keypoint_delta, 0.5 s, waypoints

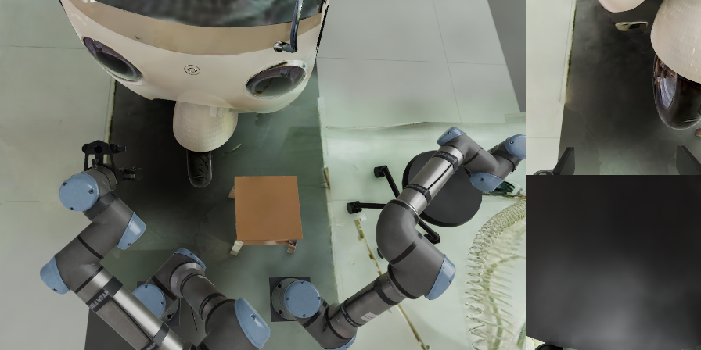R 918 1207 456, 18 98 8, -43 0 90, 87. L -318 1031 357, -2 88 48, 100 -1 5, 88. Camera 1596, 10 94 33, 99 -10 0

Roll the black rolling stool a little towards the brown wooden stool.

R432498468497500498497499498
